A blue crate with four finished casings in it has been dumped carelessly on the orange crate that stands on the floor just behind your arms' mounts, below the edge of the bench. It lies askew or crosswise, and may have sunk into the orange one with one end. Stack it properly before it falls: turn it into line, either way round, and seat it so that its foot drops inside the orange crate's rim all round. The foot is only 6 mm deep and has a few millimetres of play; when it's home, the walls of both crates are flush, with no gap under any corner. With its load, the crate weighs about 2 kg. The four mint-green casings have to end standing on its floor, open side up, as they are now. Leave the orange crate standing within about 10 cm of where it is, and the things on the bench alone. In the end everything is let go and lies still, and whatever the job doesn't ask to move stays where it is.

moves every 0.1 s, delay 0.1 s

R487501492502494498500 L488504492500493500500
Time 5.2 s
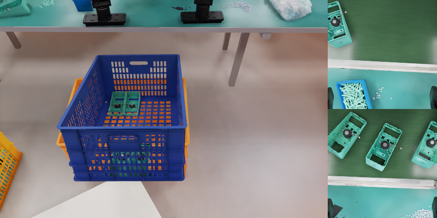C552 R556605593499589545600500503098 L419603591499589546600498505098

R475501484503489495500 L476507483500487500500
R473498482505488494500 L474506481500485500500
R474495479507487494500 L472503479502483501500
R474499477506486494500 L471504476503481502500
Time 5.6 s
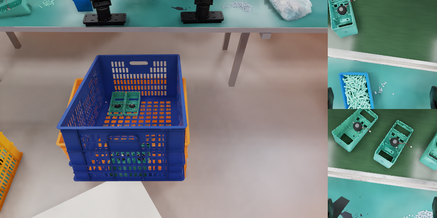C552 R547607588495589546599497515098 L412607586495590543599497517098

R478501480505487495500 L474505479502483502500
R478502480505486495500 L474506477501482502500
R476505479505484495500 L472508475501480501500
R480504482504486496500 L476507478501482501500
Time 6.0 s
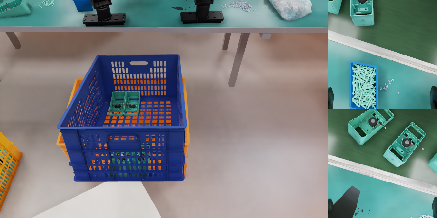C552 R538609581490587547595493532098 L403611578487591540593498536098

R481505480504486497500 L477507476501482502500
R479508478504483497500 L475509473500480502500
R482507481504485497500 L478508476500482502500
R482507481503484498495 L479509475500482502495
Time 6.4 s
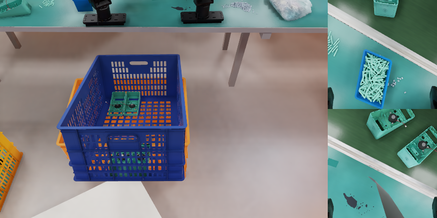C552 R530612573484587547588491548098 L396615570479591535585499553098

R480510479503483498495 L478511472499480501495
R483509482502485499500 L481508475499483501500
R484509480502484499500 L481509474499482502500
R482511477502482500500 L480511471499480502500
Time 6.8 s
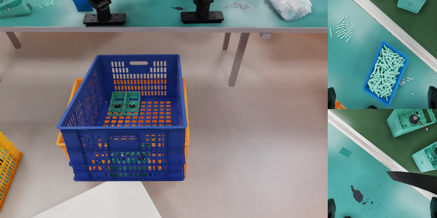C552 R524616566476587544578490561094 L390620562475592528574500567094

R484510481501484500500 L484509474499483502500
R484510479501483500500 L485510473499482501500
R481513476500480500500 L484513470499480501500
R485510480500484500500 L487510475499483501500
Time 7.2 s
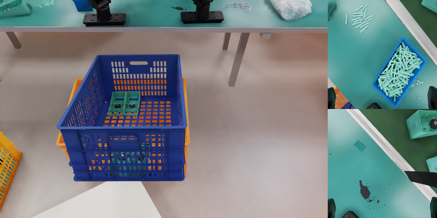C552 R518622557468587537563490577094 L384626552471594519557501582094

R485510479499483501500 L488511473499482501500
R483512474498480502500 L487512469499480502500
R486509478499483502500 L490509474498484502500
R486509476498482502500 L491510472498483501500
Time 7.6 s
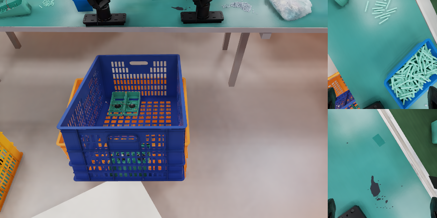C552 R514626551464588529550492586094 L382630544470594513544502590094

R484511472497479502500 L489512468498480501500
R487509477497483502500 L492510474498484501500
R487509475497482502495 L494511473498483501495
R486511471497479502495 L493513468498481501495
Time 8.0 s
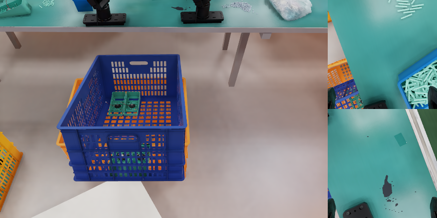C552 R510631543459589518531496595091 L379635535470595505526503597091

R486514463495475501500 L494517461497477500500
R487515461494475500500 L495518460497476500500
R488514461494474500500 L498518460497476499500
R490514460494474500500 L499519459497476499500
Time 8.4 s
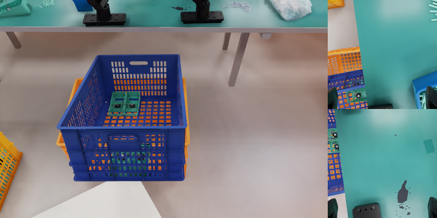C552 R506636532458590503508500600090 L378641524472596496504505600090

R491514459494474499500 L501520460497476499500
R492514458493474498500 L503521460497476498500
R494514458493475498495 L506522460498476498500
R496514458494474498495 L507522460498476498500
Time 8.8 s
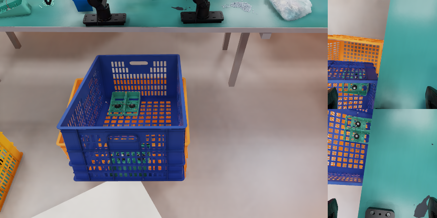C552 R503641520461591486480506598087 L379649512476596488479507597090

R498514456494474498500 L510522461498476498495
R500513456494474497500 L511522461498476498495
R502514455495474497500 L513522462498475498500
R503513455495474497500 L515522463498475498500
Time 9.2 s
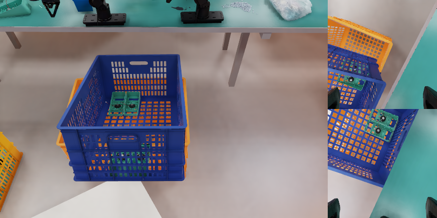C552 R502646506470591472454512588085 L382656499483597482455509589085

R503509468496482498500 L511515475499483499500
R504509469497483498500 L513514475499483499500
R504510464497480499500 L514516472499481500500
R505508469497483499500 L513515477499484499500
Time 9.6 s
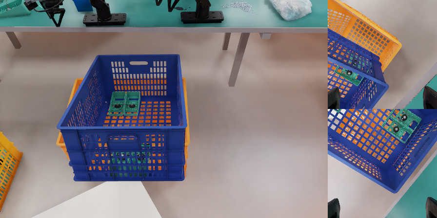C552 R502650495479591465437515577085 L386662491488597479438509578085

R507510469497483499500 L515516478499484499500
R507511465498481500500 L515516476498482500500
R507510467498482500500 L516515477499483500500
R509513467498482499495 L518516479499483500500
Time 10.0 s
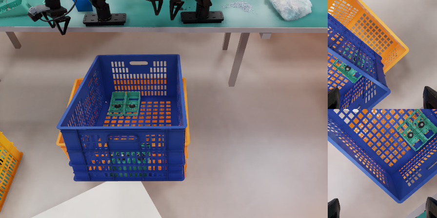C552 R504654485487591461425516564085 L390668484492597477426510566085

R509513464498482500495 L518516477499482500500
R510513464499482500500 L518516479499482500500
R512514464499482501500 L519516480499482500495
R512515463499482502500 L520516480499482501495
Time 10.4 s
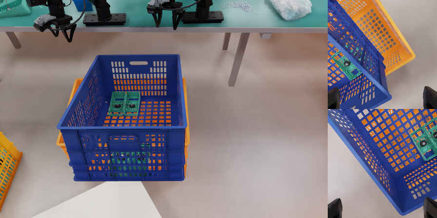C552 R506659473494591459414516549081 L395673477495597476415509552082

R512516462499482502500 L521516480499482501500
R514518464500483503500 L522516482499482501500
R513517463499484504500 L521516483499483502500
R513517463499484505500 L521515484499483502500
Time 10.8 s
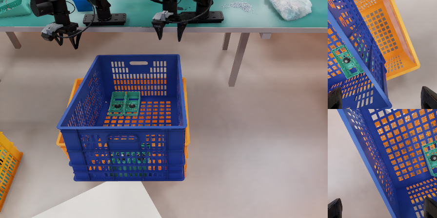C552 R510665460499590457406515532081 L402679471498597474407508535080

R509513475500489504500 L515511489500488502500
R509512474500489505500 L514510490499488502500
R509512469498488507500 L514511489499487503500
R511516465499487507500 L517513489499486503500
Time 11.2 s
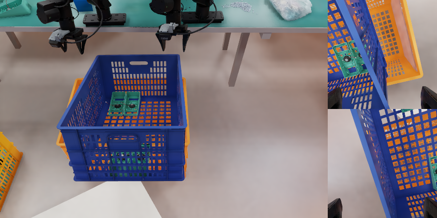C552 R514672451502590456403511520081 L407682467500596473403506522080

R508511472499490506500 L514511492500489503500
R506507474498492506495 L511509494500490503500
R503502472496493507495 L509507494499491503500
R503502473496493507500 L508507495499492503500
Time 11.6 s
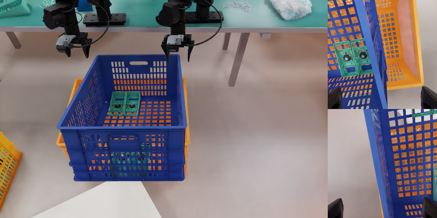C552 R519678444502590457401507510077 L411686464501596472401504511080

R502501476497494506500 L507506496500493503500
R501499479497495505500 L506505496500494502500
R500497480497495505500 L505504496500495502500
R499496480496496505500 L504503497499495502500
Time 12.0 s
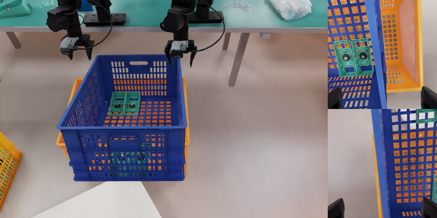C552 R520681441502590457400505506077 L413687463501596472400503507080

R499496480496496505500 L504503497499495502500
R499497481497496504500 L504503497499496502500
R500497482497496504500 L504503497500496502500
R499495483497496504500 L503503498500496502500
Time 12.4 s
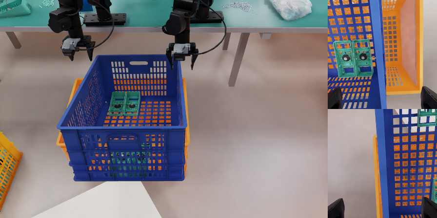C552 R521682439501590457400503504077 L414688462501596472400502503080

R498493485496497504500 L501502498500497501500
R497493486497498503500 L501501498
R497493487497498503500
R497493488497498503500 L500500498
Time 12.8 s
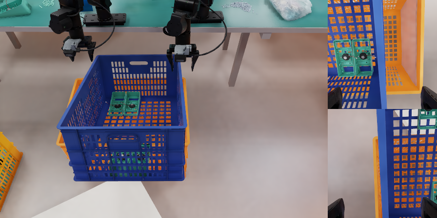C552 R521682438501590456400502503077 L414688462501596472400502502080

R497493488497498502500 L500500498
R497494490498498502500
R498496494
R500499497
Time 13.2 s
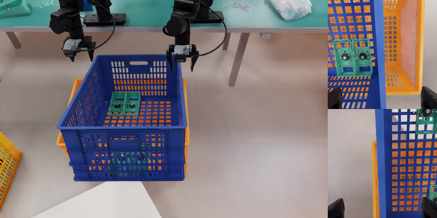C552 R520680435500589454400500501077 L414688462501596472400502501080

hold
hold
hold
hold
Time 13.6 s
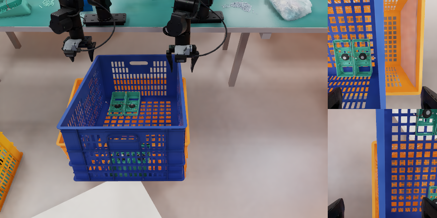C552 R521681435500589454400500501077 L414688462501596472400502501080

R500511494 L501512496499500501500
R500523489 L502525491498499501500
R501534487502500500500 L504537495500499501500
R502535489 L504539499
R501523492 L503526502
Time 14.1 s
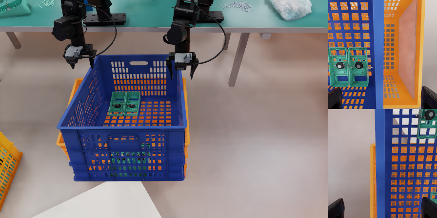C552 R521690431500589455400499499077 L414698457499594467400498497080

R500518492 L502521501502502499500
R499515491 L501518497
R500514493 L501517500
R501514497 L501515501502502499500
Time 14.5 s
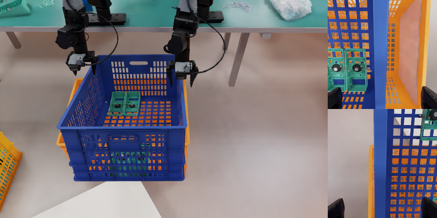C552 R520696428499589455400498498077 L415705457500595468400499497080

R501512496 L500511497
R500511495 L500511496
R500509497 L499508495
R500508498 L498506493
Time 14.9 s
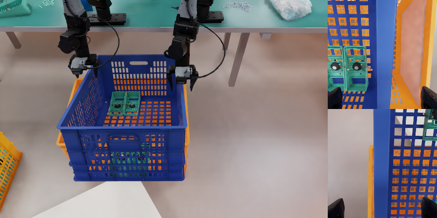C552 R520699426499589455400498498077 L416709457500595470400499497080

R500508497 L498505491
R501509497 L498506489
R501509498 L498506490
R501506500 L497503491
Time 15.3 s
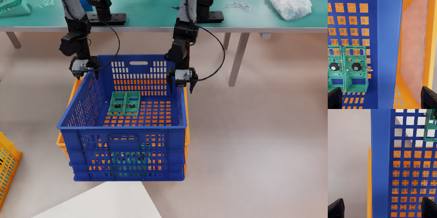C552 R520702424499589455400498498077 L416712457500595470400499497080

R500504501 L497500492
L497498491
L497498491
L497498491
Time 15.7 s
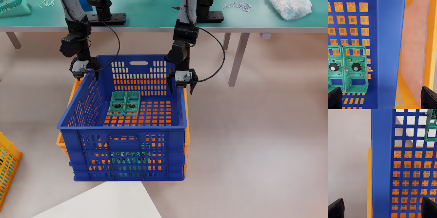C552 R520702424499589455400498498077 L416712456500595470400499497080

L498499494
L499500498
hold
hold
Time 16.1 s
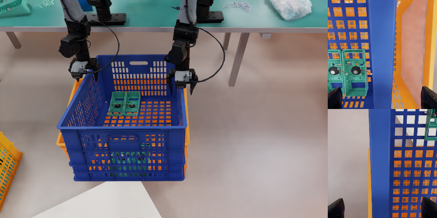C552 R520703424499589455400499500077 L415712455500595469400499499080

hold
R500500501500500500460 L500500499500500500460
R500500501500499500460 L500500499500500500460
R500501501500499500460 L500500499500500500460
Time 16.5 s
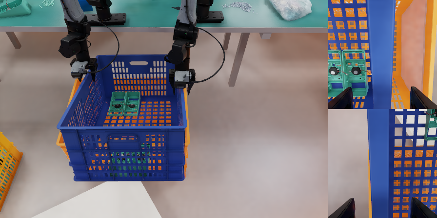C552 R520702424499589455400499500031 L415712454499595469400499499035

R500501501500499500463 L500500500500500500460
R500501501500500500475 L500500501500500500472
R500500501500500500489 L501500501500499499489
R499500501500500500489 L501500501500499499489
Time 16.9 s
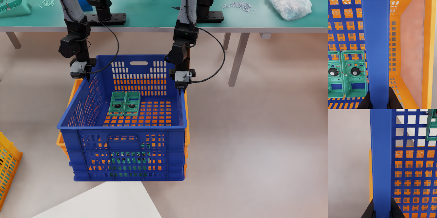C552 R521703424500589455400500500012 L415712454499595469400499500012

R499500501500500500489 L501500501500499499489
R499494494503500501490 L502492495502499499490
R499488486505499501490 L502484489505498500490
R497484477507500501490 L501476481507498501490
R497483473507500501490 L501473478507499502490
R497484471507500501490 L502473477507499502490
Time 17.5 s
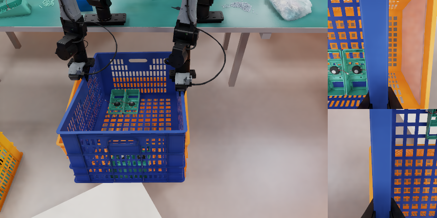C552 R521700419500594465400500500012 L414707450501598480400500499012

R497484471507500501490 L502473476507500502490
R497486478504500501490 L502479482503499502490
R498486479503500501490 L502481482502499502490
R499486478503499501490 L502481481503499501490
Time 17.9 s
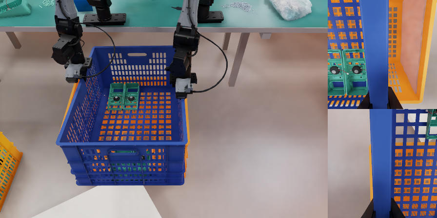C552 R521699415500596474400500500012 L415703447500599489400500500012

R498486476503499501490 L501480478503499501490
R498487481 L501485480
R498487483500499501490 L501486482499498501490
R498488483 L501486482499498501490
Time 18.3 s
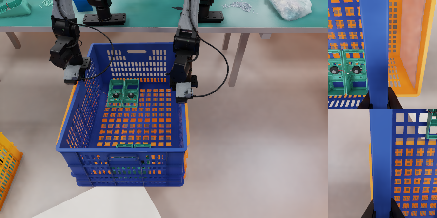C552 R521699412500598480400500500012 L415700444500600495400500500012

R497487482500499501490 L501485481500498501490
R497487482500499501490 L501485481
R498487482500499501490 L501486481500498501490
R498487482500499501490 L501486482
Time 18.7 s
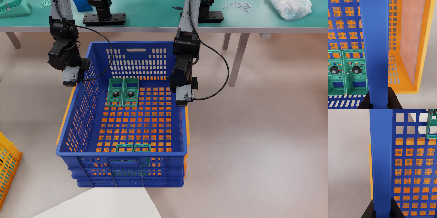C552 R521698409500599484400500500012 L415698441500600499400500500012

R498488485 L501487484
R497488488 L501489487498498501490
R498488489497499500490 L501489488497498501490
R498488490497498500490 L501489488497498501490
